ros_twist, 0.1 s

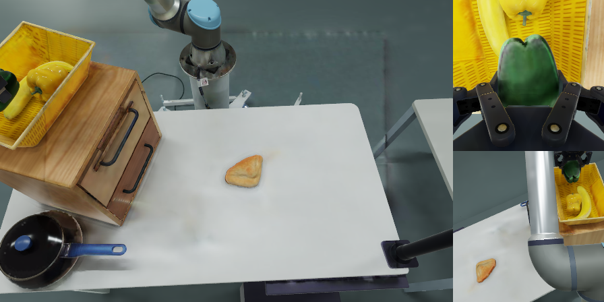R 668 -76 449, 0 0 -100, -4 100 0, 66. Camera 787 497 887, -42 -22 -88, -45 89 -1

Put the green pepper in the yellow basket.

twist: {linear: {x: 0.001, y: 0.002, z: -0.057}, angular: {x: 0.00, y: 0.00, z: 0.00}}
gripper: {position: 0.026}
